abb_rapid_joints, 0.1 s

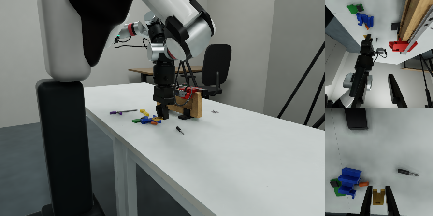R joints -49 -40 65 -113 -36 84 -11, 195 -90 53, 17 2 -99, 7 -100 -1, 28. L joints -51 56 -29 -111 97 69 -49, 292 45 273, -12 -56 -82, 99 -1 -14, 40. Camera -296 -916 328, 49 83 -25, 86 -51 0
T_ROB_R: MoveAbsJ [-48.8,-40.1,65.4,-112.8,-36.4,84.1,-10.9], vmax, fine, tool0;
T_ROB_R: g_MoveTo 27.5;
T_ROB_L: MoveAbsJ [-50.7,56.2,-29.5,-111.3,97.0,69.1,-48.9], vmax, fine, tool0;
T_ROB_L: g_MoveTo 39.9;

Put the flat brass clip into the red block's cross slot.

T_ROB_R: MoveAbsJ [-48.2,-42.6,60.2,-114.2,-43.9,83.2,-10.3], vmax, fine, tool0;
T_ROB_R: g_MoveTo 16.8;
T_ROB_L: MoveAbsJ [-52.0,52.3,-32.8,-109.3,93.2,67.6,-49.7], vmax, fine, tool0;
T_ROB_L: g_MoveTo 40.1;
